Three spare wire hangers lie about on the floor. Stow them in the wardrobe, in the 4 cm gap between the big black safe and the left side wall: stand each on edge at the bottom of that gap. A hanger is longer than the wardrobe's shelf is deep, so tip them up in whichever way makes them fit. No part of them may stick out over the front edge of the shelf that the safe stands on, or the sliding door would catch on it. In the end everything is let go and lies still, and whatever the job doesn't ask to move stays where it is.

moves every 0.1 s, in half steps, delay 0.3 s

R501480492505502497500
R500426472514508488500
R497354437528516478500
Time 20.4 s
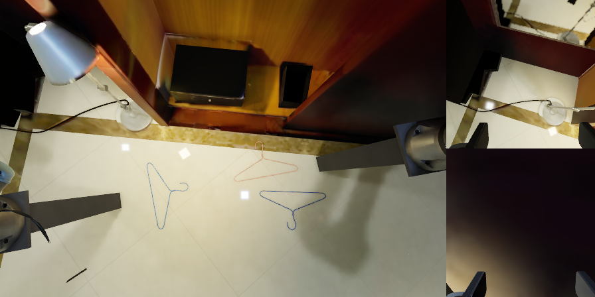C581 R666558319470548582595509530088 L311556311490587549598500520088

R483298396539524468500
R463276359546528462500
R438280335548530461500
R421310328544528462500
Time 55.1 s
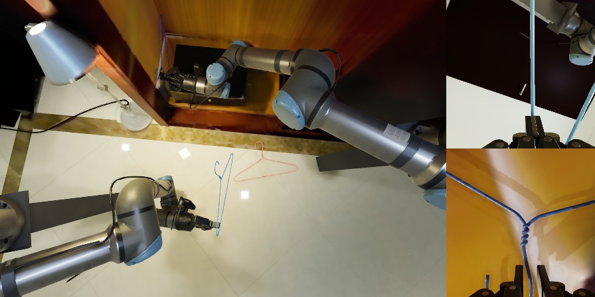C581 R428738374404507526496592462017 L499729204595469496474415546002

R553466472500500500509
R553458443492506499509
R546454422486510500500
R543460389474516500500
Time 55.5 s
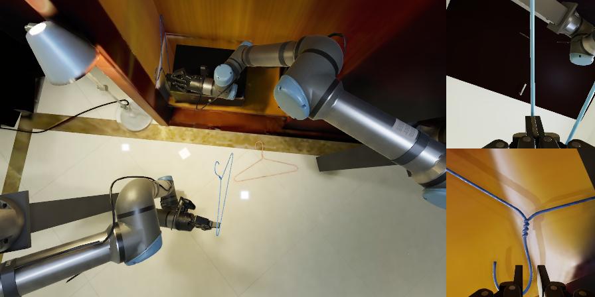C581 R436737372404507526496592462018 L499729204595469496474415546002

R543468373466520499500
R556470371456520497500
R569466379454516497500
R583458389450508496500
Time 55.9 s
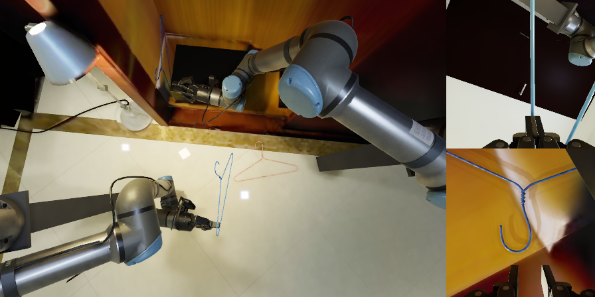C581 R447731355406511532494587452027 L499729204595469496474415546002

R589456394450504496500
R592454397450504496500
R593456395452504497500
R593454395454506497500
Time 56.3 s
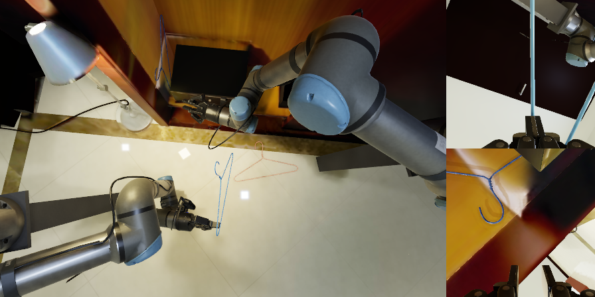C581 R460725333410525535491569428027 L499729204595469496474415546002

R596454397456506497500
R596454397456506499500
R598452402456504499500
R592450397454504499500
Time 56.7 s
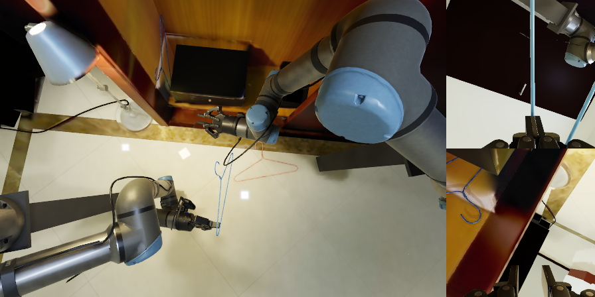C581 R478718313411537528490544411027 L499729204595469496474415546002

R589448394456504499500
R584450387455504501500
R580452387457504502500
R576450386457502502500
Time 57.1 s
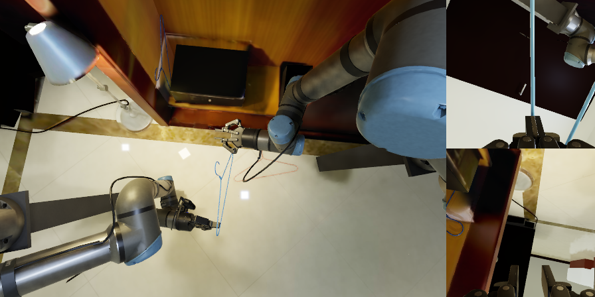C581 R494711297412544520488520403027 L499729204595469496474415546002

R576450388457502502500
R569456403462500500500
R561462416467500501500
R543470442476500500500
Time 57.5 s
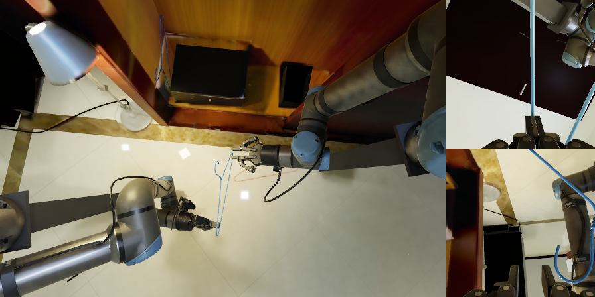C581 R509702276413548510485492401027 L499729204595469496474415546002

R535476453482500501500
R518486476490500500500
R508494489
hold
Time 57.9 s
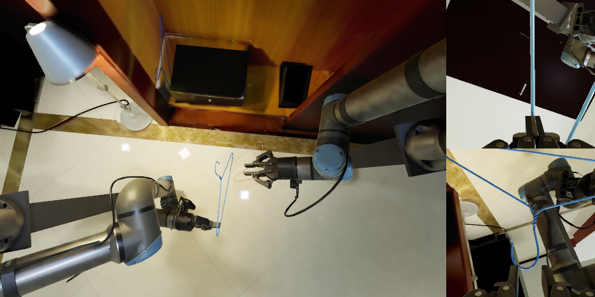C581 R522695260413549499484470406027 L499729204595469496474415546002

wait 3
R482508499
R464518499
R438534499500502502500
R428544497
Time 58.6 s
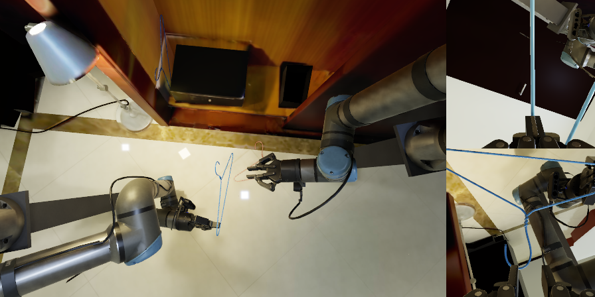C581 R523694258413549497485467407027 L499729204595469496474415546002

R417550498502502502500
R420548496
R434540498
R448534498500502502500
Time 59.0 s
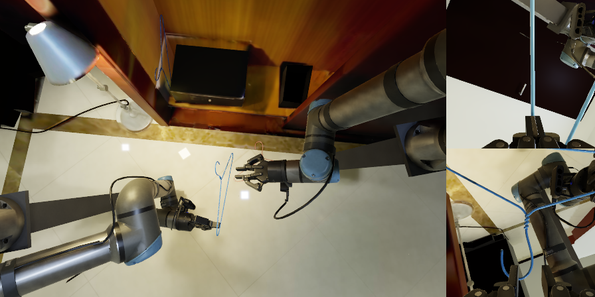C581 R511700257412547498484467407027 L499729204595469496474415546002

R464524499
R470520497
R482514499
R486514498
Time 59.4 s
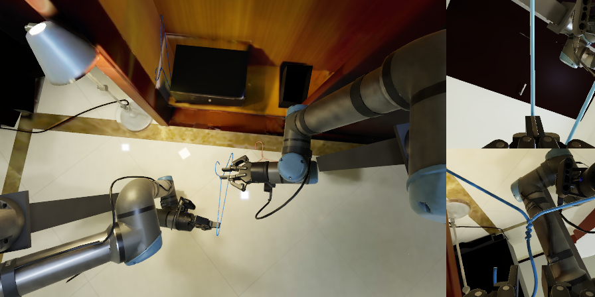C581 R499707257411546499484467407027 L499729204595469496474415546002

R494508499
R498504498
hold
hold
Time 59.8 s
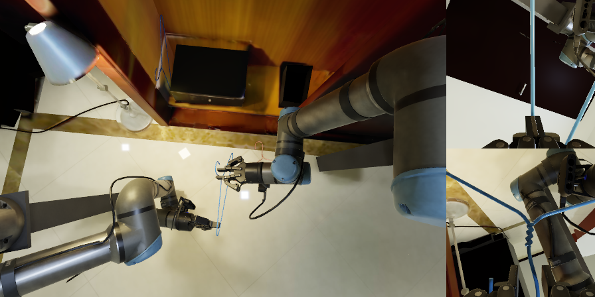C581 R495709257411546499484467407027 L499729204595469496474415546002

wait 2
R502502500500500500473
R500502500500500500473
R500502500500500500475
R500502500500500500491
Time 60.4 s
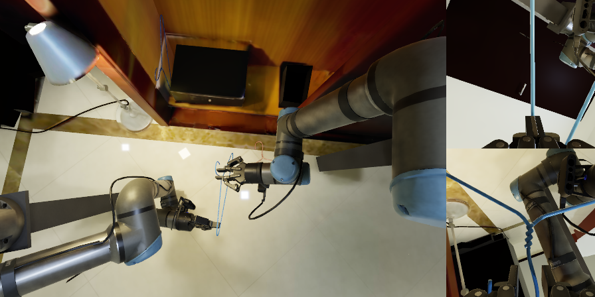C581 R495709257411546499484467407027 L499729204595469496474415546002

hold
hold
hold
hold
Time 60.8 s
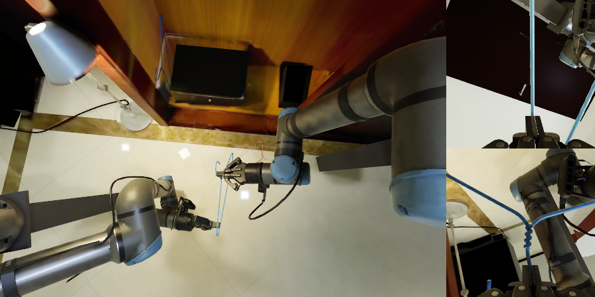C581 R496709257411546499484467407004 L499729204595469496474415546002

hold
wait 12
L500500500500500500526
L500500500500500500526
L500500500500500500526
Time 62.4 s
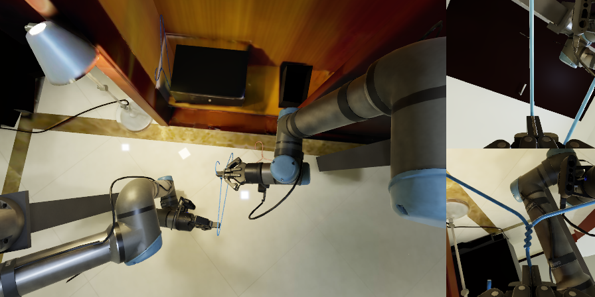C581 R495709257411546499484467407004 L499729204595469496474415546000

L500500500500500500512
hold
hold
hold
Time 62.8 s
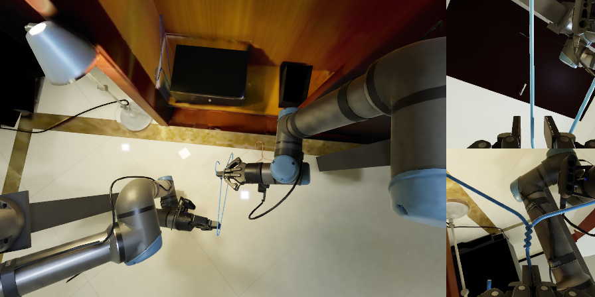C581 R495709257411546499484467407004 L499729204595469496474415546026

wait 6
R516488502 L480506501
R532476505 L459512502
R518452527504494503497 L431522504
R491436549507490505497 L418528506
R461430583519488507497 L410530505
R451434600529488506497 L410530505
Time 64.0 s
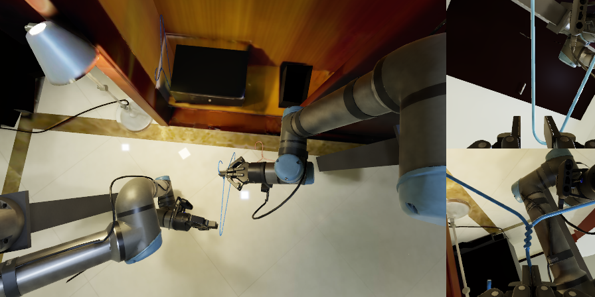C581 R498708257411546499484467407004 L496730204595469495474415546026

R437464608544490507497 L427524503
R432488603552492506497 L441520505
R427512592558496505497 L469510501
R428518590558498505497 L486506502
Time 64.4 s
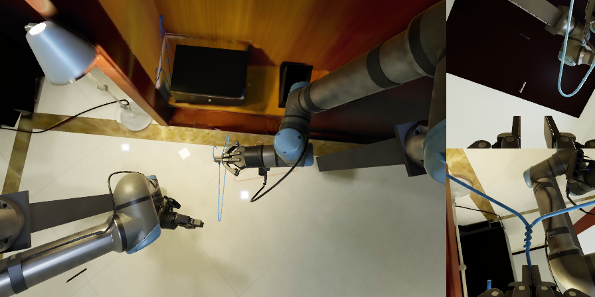C581 R492695272410543498492480402004 L479735205595469495474415546026

R424516590556498504497
R419508595556498504497
R415502596556498504497
R412502598558498505497
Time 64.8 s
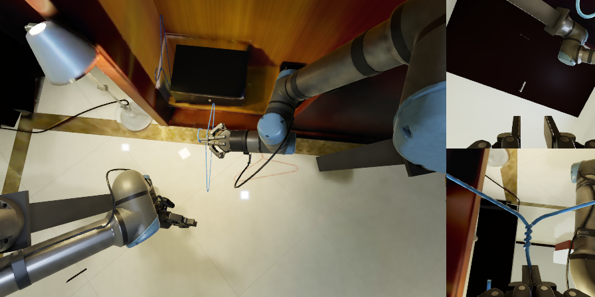C581 R479696290408538510495515401004 L473737205595469496474415546026

R414504598558498503497
R414506598558500503497
R414506598557502500497
R414506598556502502497
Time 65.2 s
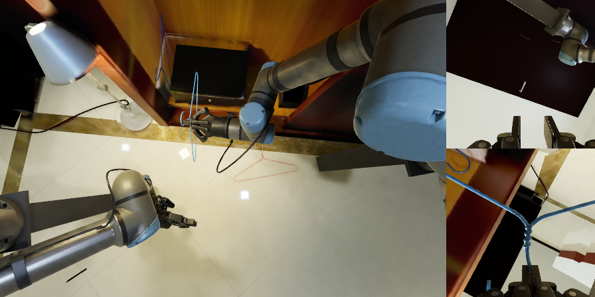C581 R463696308407529521496549413004 L473737205595469496474415546026

R418502603555500500497
R421500607554496502497
R434496599546494501497
R448496589538492500497
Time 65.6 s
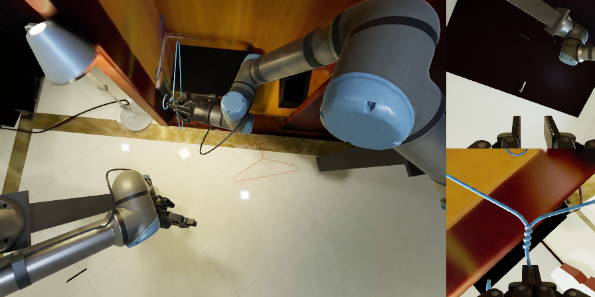C581 R446697326407518530494577437004 L473737205595469496474415546026

R468496566527494498497
R478498553520496499497
R490502527512498500497
R496502512
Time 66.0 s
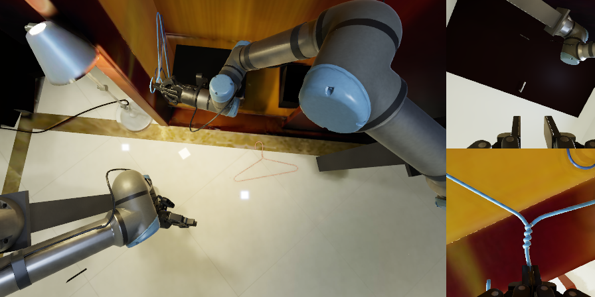C581 R435695344405509531496592461004 L473737205595469496474415546026

hold
hold
hold
R489510517
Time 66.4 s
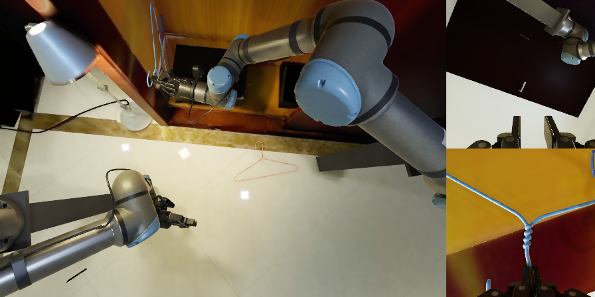C581 R432695349405507530496595468004 L473737205595469496474415546026

R479518535
R474532551
R480540554
R491550547
R500556540
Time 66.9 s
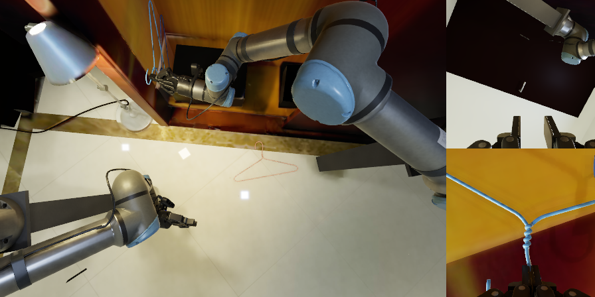C581 R431696351405507530496595468004 L473737205595469496474415546026

R505562533
R503562531
R504564529
R504564529
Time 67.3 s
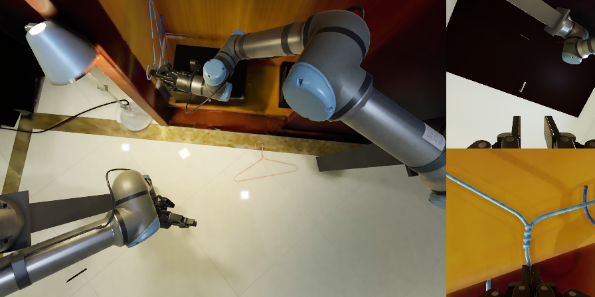C581 R428706361405507530496595468004 L473737205595469496474415546026

R504566527
R504566527
R504566525
R502566525
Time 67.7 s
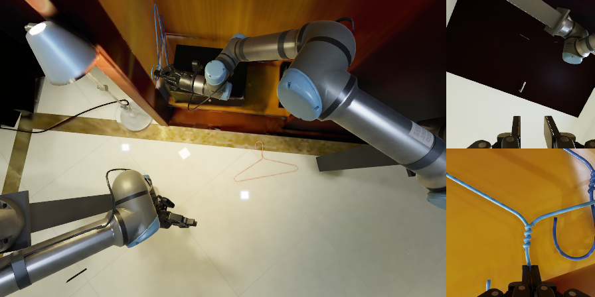C581 R429716366405507530496595468004 L473737205595469496474415546026

R503558521
R501548518
R502534514
R500526510
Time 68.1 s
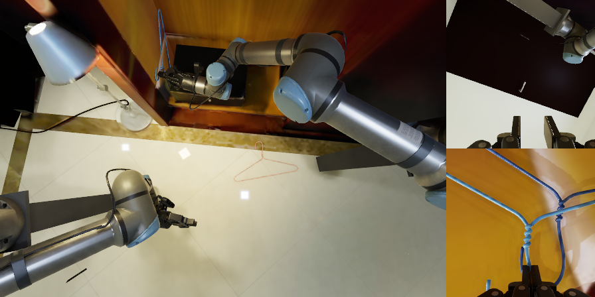C581 R429727370405507530496595468004 L473737205595469496474415546026

R501522508
R499522508
R499522508
R499520508
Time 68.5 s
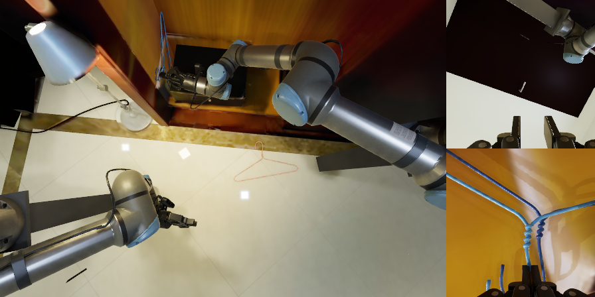C581 R429735373405507530496595468004 L473737205595469496474415546026

R501512506
R502506502
hold
hold
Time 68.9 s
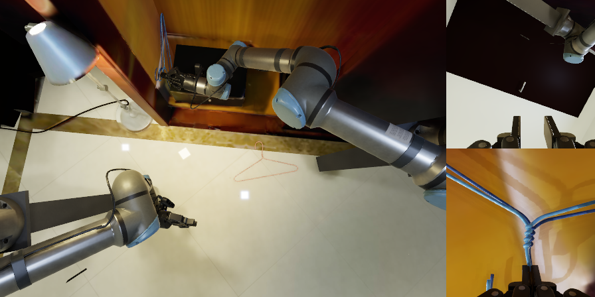C581 R429738375405507530496595468004 L473737205595469496474415546026

hold
R498498502500500500514
R498498502500500500514
R498498502500500500514
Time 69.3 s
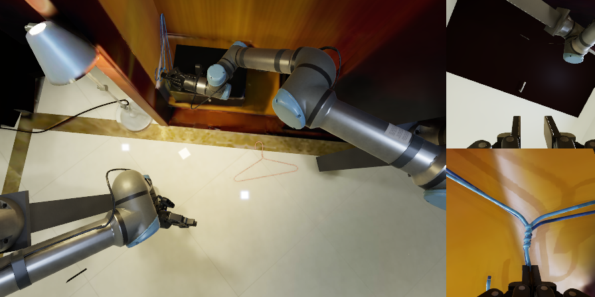C581 R429739375405507530497595468004 L473737205595469496474415546026

R502504498
R502504498
hold
hold
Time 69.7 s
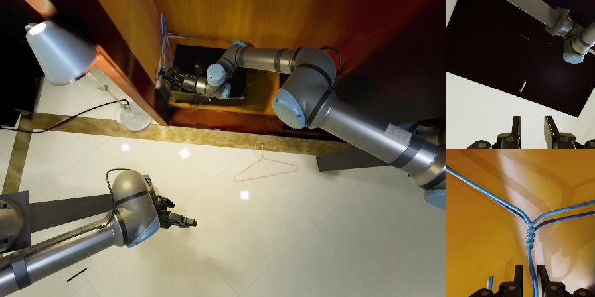C581 R429738375405507530496595468017 L473737205595469496474415546026

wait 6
R514500498
R531498497
R542490492
R540484492
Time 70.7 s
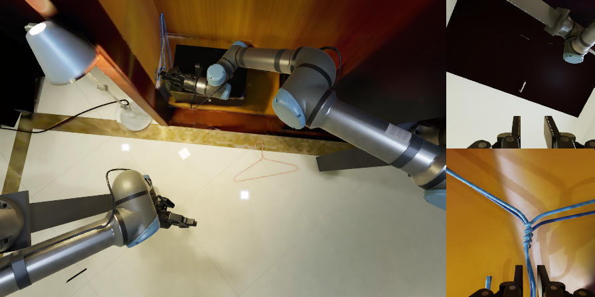C581 R429739375405507530497595468017 L473737205595469496474415546026

R550476477500500500509
R560466467498502500509
R563470447486514498508
R558484438474524496500
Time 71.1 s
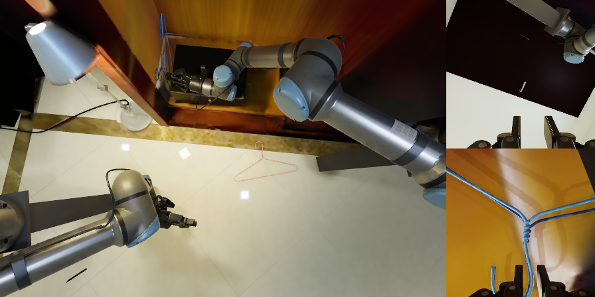C581 R436738373405507530497594467017 L473737205595469496474415546026

R557508432463534492500
R560520440459538492500
R571528444457542491500
R579528447457542491500
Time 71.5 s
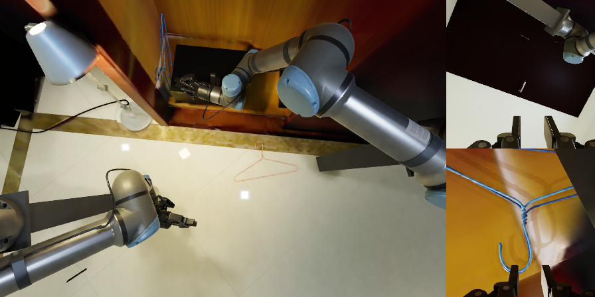C581 R447735365407511536496592460026 L473737205595469496474415546026

R588526451455540493500
R592524453452538495500
R598522456452536495500
R598520454452536495500
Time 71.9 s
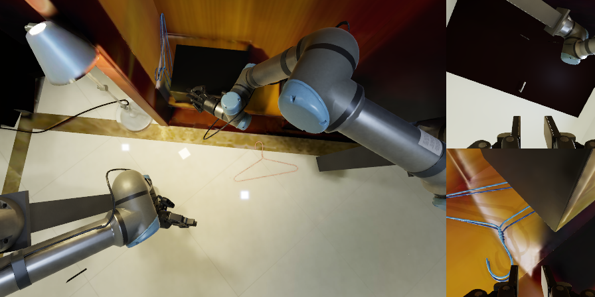C581 R460740354420529553488578439026 L473737205595469496474415546026

R600520452452538495500
R601520448454540497500
R605520445456542497500
R605520445456542495500
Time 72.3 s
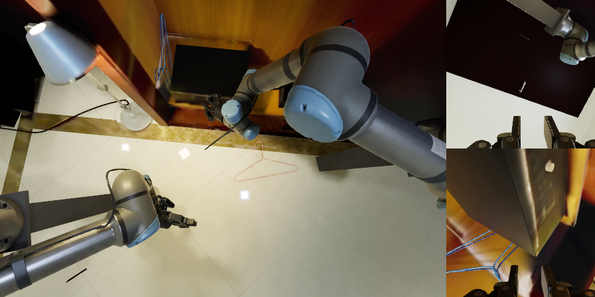C581 R478745346435549558474558423026 L473737205595469496474415546026

R607518445456542495500
R607516447458544496500
R606516443460544496500
R604516443460546496500
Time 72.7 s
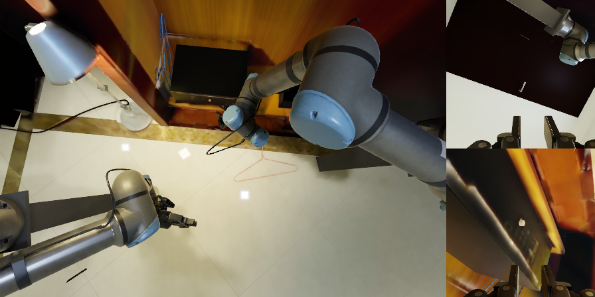C581 R497750336452568556454535419026 L473737205595469496474415546026

R600514438460546496500
R599514436460546496500
R599514434460546494500
R599514434463546492500
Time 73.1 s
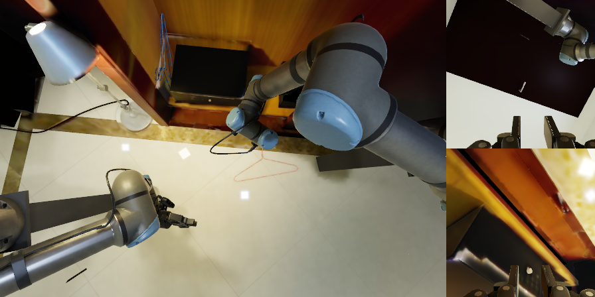C581 R519754324471584545430514430026 L473737205595469496474415546026

R598512438463548492500
R600512442463548492500
R597510448463546492500
R594508452463544490500
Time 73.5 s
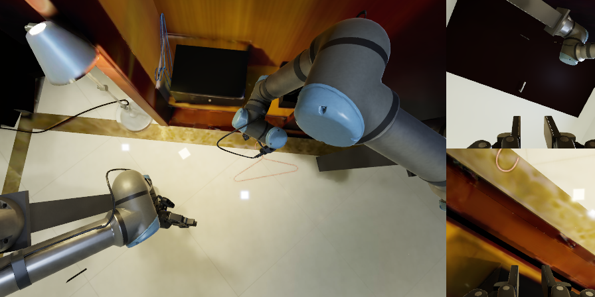C581 R536756313485594531414503448026 L473737205595469496474415546026

R579504457467538491500
R568502464471534494500
R547498473478526497500
R536498477484520498500
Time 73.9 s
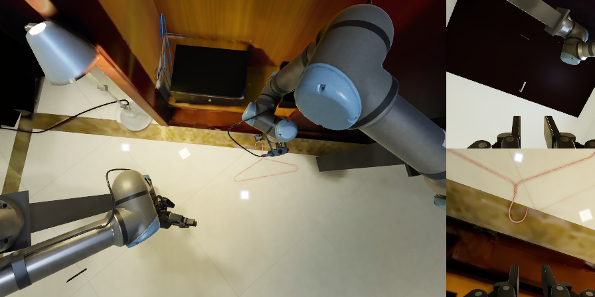C581 R555758303497600509402499478026 L473737205595469496474415546026

R518498487492510497500
R509500493
hold
hold
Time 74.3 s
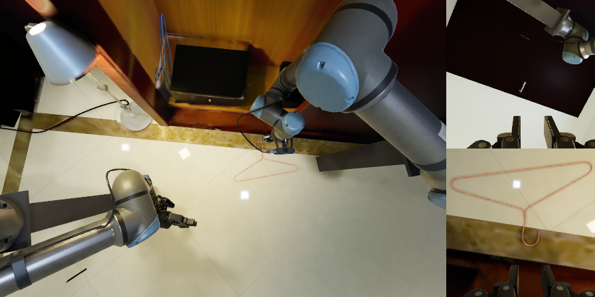C581 R563758298500600496400499494026 L473737205595469496474415546026

hold
R502522498
R502542500
R500576500
R498592502
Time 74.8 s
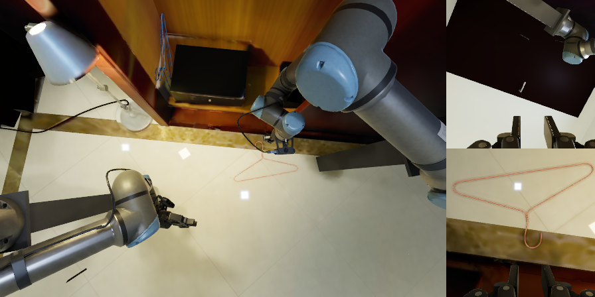C581 R563758298500600495400500495026 L473737205595469496474415546026

R496620501498500500500
R496632499
R498642498
R498640500
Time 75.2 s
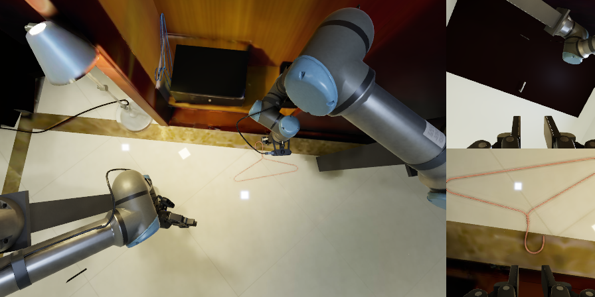C581 R563772298501600495400500495026 L473737205595469496474415546026

R500624498498500500500
R500608498
R500578498
R498562500
